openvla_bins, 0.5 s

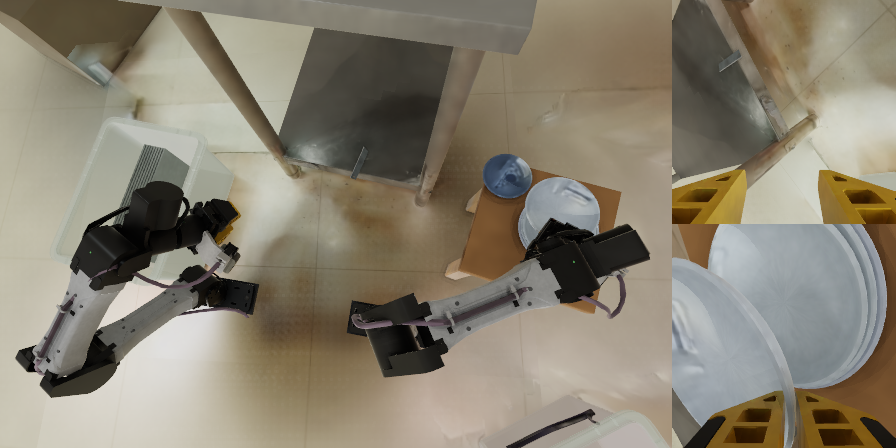R 414 27 698, 39 -24 89, -38 84 39, 4. L -219 -5 749, 56 -17 81, -54 66 52, 36. Camera 1126, -14 -23 -96

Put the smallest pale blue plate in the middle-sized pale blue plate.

139 143 131 130 126 125 0 128 128 128 128 128 128 98
